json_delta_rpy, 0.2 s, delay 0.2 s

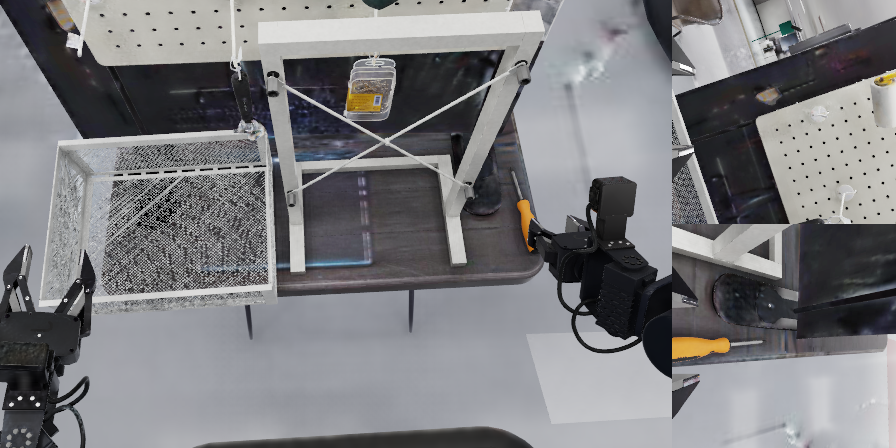R 478 -344 118, 74 5 -67, 6 -100 -1, 50. L 390 327 280, 100 2 -1, 1 -94 -34, 54. Camera 137 0 925, 41 -1 -91, -3 -100 0

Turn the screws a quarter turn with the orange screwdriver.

{"right": {"position": {"x": 7.3, "y": 1.3, "z": -11.4}, "rotation": {"roll": 0.2, "pitch": 0.0, "yaw": -0.1}}, "left": {"grip": 0.52}}
